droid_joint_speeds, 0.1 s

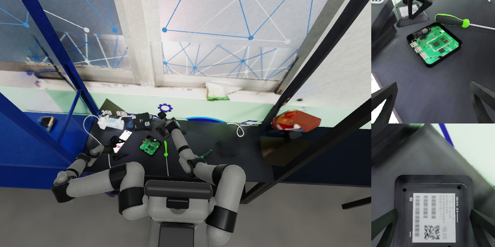R joints -10 -29 -15 -59 -45 49 -31, 555 122 25, 37 35 -86, 71 -71 1, 89. L joints 6 83 -21 -90 44 -31 -54, 365 345 87, 36 -77 -53, -91 -42 0, 89. Camera -136 -12 1221, 52 0 -85, 5 -100 2

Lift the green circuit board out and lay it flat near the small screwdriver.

[-0.02, 0.03, -0.19, -0.25, 0.04, 0.34, -0.10, 0.00, 0.00, 0.00, 0.00, 0.00, 0.00, 0.00, 0.00, 0.00]
